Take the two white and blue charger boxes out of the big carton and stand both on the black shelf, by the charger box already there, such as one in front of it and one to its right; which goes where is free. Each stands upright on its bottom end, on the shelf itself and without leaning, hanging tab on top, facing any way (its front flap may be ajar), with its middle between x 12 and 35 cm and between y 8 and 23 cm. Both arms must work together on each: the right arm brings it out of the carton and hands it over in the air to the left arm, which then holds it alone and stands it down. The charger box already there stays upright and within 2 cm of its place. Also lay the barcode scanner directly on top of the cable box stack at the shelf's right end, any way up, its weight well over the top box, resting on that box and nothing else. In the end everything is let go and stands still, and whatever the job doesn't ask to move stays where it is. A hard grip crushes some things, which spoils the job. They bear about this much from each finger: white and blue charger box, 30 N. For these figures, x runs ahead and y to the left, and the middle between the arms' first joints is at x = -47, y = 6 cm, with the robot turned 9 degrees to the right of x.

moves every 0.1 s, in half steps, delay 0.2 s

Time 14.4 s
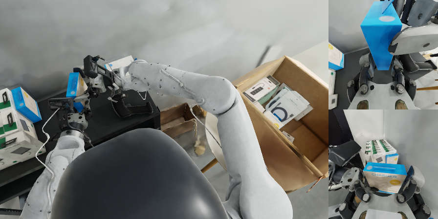C561 R416653358402497482482499598119e541627330 L414672354490522597600500510037e393675220

R547502512 L384534506500474500500
R542504509 L375550516500460500500
R530504506e516484498 L383568519498458499500
R520502504e507484499 L388568521498458499500
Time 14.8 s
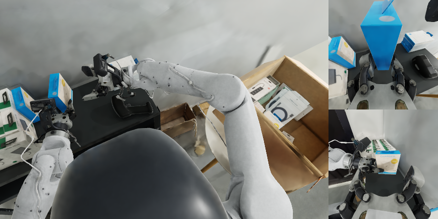C561 R423653360402497482482499598119e545625330 L394678355474522594597501526037e393675219

R508502501 L411572524498468499500
R504502500 L433570530500478500500
L459566530500490500500
L476562529
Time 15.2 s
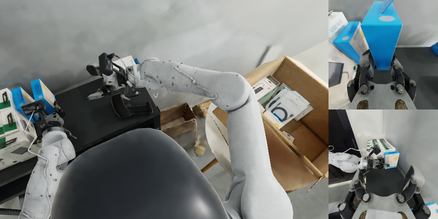C561 R426653360402497482482499598119e547624330 L375692360453522585588501548037e399679226

L488540517
L496522505
L499508502
L502506501
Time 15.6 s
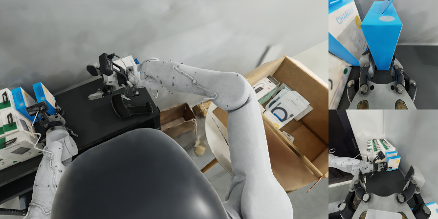C561 R426653360402497482482499598119e547624330 L372701364452523585587501549037e403680231

hold
Re493492497
Re493492497
hold
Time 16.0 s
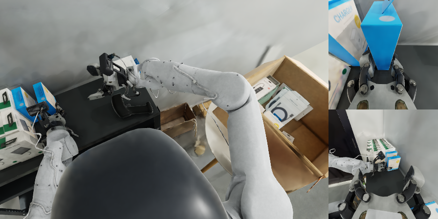C561 R426653360402497482482499598119e547623330 L372702364452522585587501549037e403681231

hold
hold
hold
R512500503498506499500 L500500500500500500520
R527500507497514497500 L500500500500500500520
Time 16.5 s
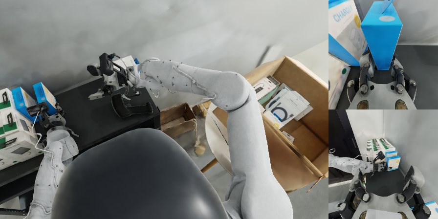C561 R426653360402497482482499598119e549622330 L372702364452522585587501549037e403681231

R563500515498528490500 L500502500500500500513
R591498516497540486500
R611494516496546485500
R618494514494548484500
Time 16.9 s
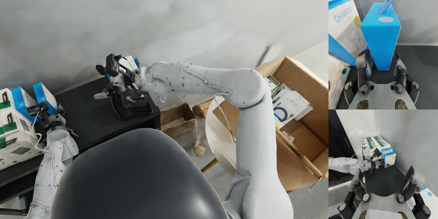C561 R437654364400504503503501600119e562616327 L372702364452522585587501549055e403681231

R622496516494548484500 L504500491
R622494516495548487500 L507498483
R622494516493546486500e611518441 L517492466
R622496516491544485500e605534439 L525488452
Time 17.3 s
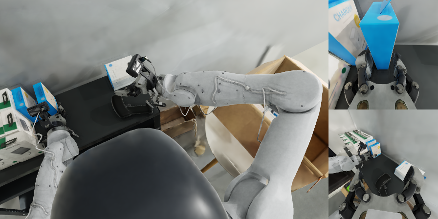C561 R466655369411518542543502590119e589613317 L373701362452522585587500549055e402681227

R623496518491542490500 L538480447499504502500
R623498518491538490500 L547476446499506502500
R626500522489536491500 L558466457500512500507
R626498522488534493500 L566460468500516500507
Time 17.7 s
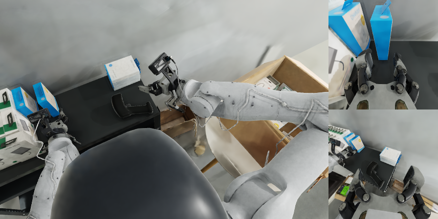C561 R489656373428530562566502575119e606624306 L379697352453522585588501548055e399682220

R623498523487534494500 L569450471500518500509
R620496524488532497500 L570450474500520500506
R628496527487532499500 L569448476500520500509
R633506525485532495500 L572450475500522500506e491492476
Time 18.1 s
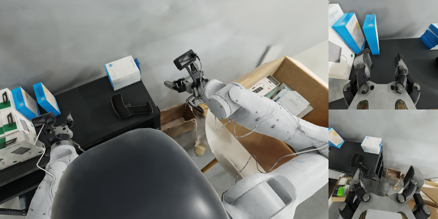C561 R515658378448542574582501557119e615650294 L393688347464522591593501537066e395680213

R634514523483530493500 L572446475502522501509e492494479
R635514521483530493500e496540470 L568446473502518501506
R635518515483532495500e497532472 L565450476500518500508
R630516511482532496500 L559452480500518500505
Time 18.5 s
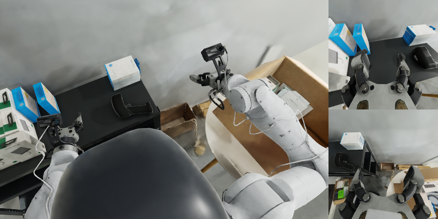C561 R543661382467554578592501538119e615663286 L408678341478523595597501523077e393678209

R631522505479534498500 L547460483502514501506
R631526500479534498500 L536466487502510501500
R630530493477534499500 L526478491500508500500
R630532487474536500500e517480477 L516482494
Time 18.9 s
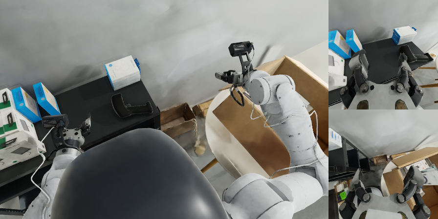C561 R569666383487566574599502515119e616666281 L418671338488523597599500512084e391676208

R629534480473538501500e519474476 L503490497
R628538471473536501500 L500494500
R626540465472538503500
R628544462471540502500
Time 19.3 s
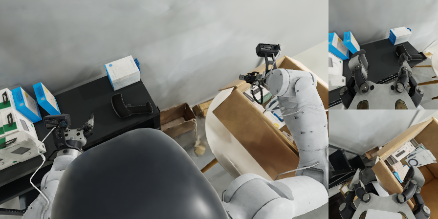C561 R595673379504579562599504489119e619662277 L420669337490523597599500510085e390675208

R619552462470538504500
R608560462469538506500
R591570466472538510500
R576578470475538513500
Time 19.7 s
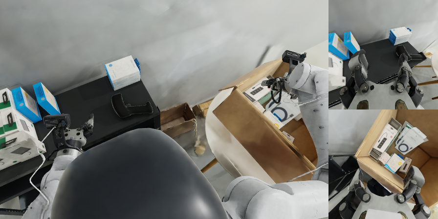C561 R621685370515591539591503458119e623653272 L420669337490523597599500510085e390675208

R557590475478540516500
R543600475480540520500
R529608478482538522500
R521612481483540523500
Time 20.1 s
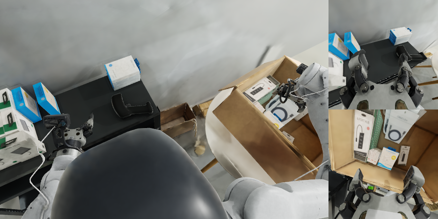C561 R631700366512597523577506437119e623651274 L420669337490523597599500510085e390675208

R517598486487534520500
R515582487488528517500
R510554491493520512500
R507534494495512507500e499490513
